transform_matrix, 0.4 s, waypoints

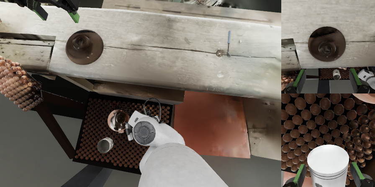R 362 -69 44, 5 -13 -99, 95 30 0, 91. L 659 221 465, -2 -3 -100, -9 -100 3, 91. Camera 384 -21 800, 19 3 -98, 4 -100 -2
right matrix: -0.300 0.953 0.045 0.362 0.944 0.303 -0.129 -0.069 -0.137 0.004 -0.991 0.044; gripper: 0.091
left matrix: 0.996 -0.089 -0.024 0.659 -0.090 -0.996 -0.029 0.221 -0.021 0.031 -0.999 0.465; gripper: 0.091

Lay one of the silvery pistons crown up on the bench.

right gripper: 0.051
